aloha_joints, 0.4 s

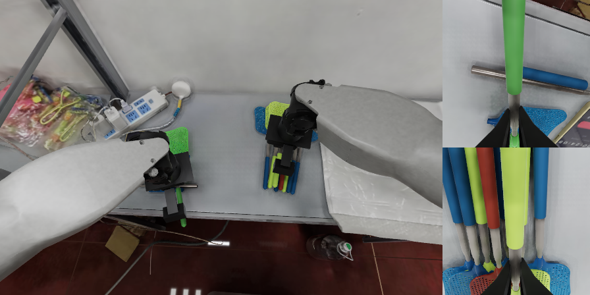R joints -53 -16 79 63 50 26 68, 643 17 55, 13 -3 -99, 20 98 0, 8. L joints 50 56 -85 -93 -49 -23 56, 531 292 56, 14 5 -99, -30 96 0, 8. Torso joints -248. Base. Head 0 58. Camera 373 153 572, 43 5 -90, 6 -100 -2
[0.879, 0.977, -1.483, -1.620, -0.847, -0.395, 0.985, 0.09, -0.925, -0.275, 1.381, 1.099, 0.873, 0.458, 1.184, 0.09, -0.248, 0.000, 0.000, 0.000, 0.000, 1.004]

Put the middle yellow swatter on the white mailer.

[0.879, 0.977, -1.483, -1.620, -0.847, -0.395, 0.985, 0.00, -0.929, -0.278, 1.380, 1.102, 0.869, 0.457, 1.188, 0.00, -0.248, 0.000, 0.000, 0.001, 0.000, 1.004]
